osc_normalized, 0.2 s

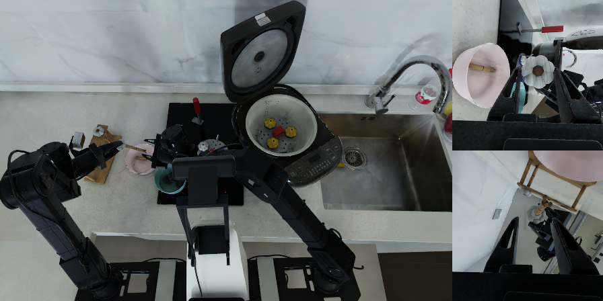R 354 212 360, 39 82 -42, -89 21 -41, 40. L 369 308 354, 60 -75 -26, 4 -30 95, 38. Camera 20 -43 1116, 39 0 -92, -3 -100 -1

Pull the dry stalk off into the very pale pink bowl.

[-0.012, 0.035, 0.016, 0.075, 0.058, -0.051, 0.22, 0.000, 0.000, 0.000, 0.000, 0.000, 0.000, 1.00]
